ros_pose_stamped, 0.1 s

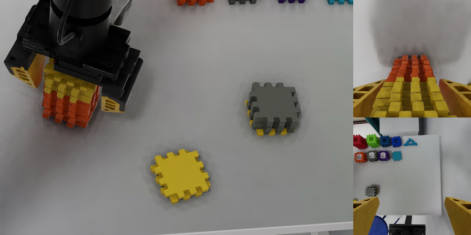R 276 -352 301, 46 1 -89, 0 -100 -2, 94. L 250 120 39, -1 -1 -100, -43 -90 2, 72. Camera -247 215 721, 54 -24 -81, -15 -97 19
right_pose: {position: {x: 0.2758, y: -0.3522, z: 0.3013}, orientation: {x: -0.972, y: 0.002, z: -0.235, w: 0.008}}
right_gripper: {position: 0.0939}
left_pose: {position: {x: 0.2505, y: 0.1195, z: 0.0389}, orientation: {x: 0.976, y: -0.219, z: -0.002, w: 0.008}}
left_gripper: {position: 0.0716}

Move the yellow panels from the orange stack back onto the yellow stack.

right_pose: {position: {x: 0.2758, y: -0.3522, z: 0.3016}, orientation: {x: -0.972, y: 0.001, z: -0.236, w: 0.008}}
right_gripper: {position: 0.0940}
left_pose: {position: {x: 0.2504, y: 0.1179, z: 0.0511}, orientation: {x: 0.976, y: -0.216, z: 0.006, w: 0.003}}
left_gripper: {position: 0.0718}
